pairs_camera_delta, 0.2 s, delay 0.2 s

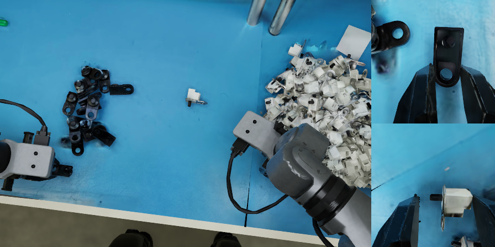R 153 63 821, -6 17 98, 59 -79 18, 41. L -233 79 815, 54 24 80, -12 97 -21, 19. Camera 837, 0 -19 -98

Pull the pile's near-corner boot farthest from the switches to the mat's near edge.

R: position x=+5 y=-6 z=+2 rotation rx=-11.9 ry=+17.6 rz=-1.4 grip=+1 | L: position x=+23 y=+29 z=-5 rotation rx=+0.5 ry=+0.5 rz=-4.7 grip=-19
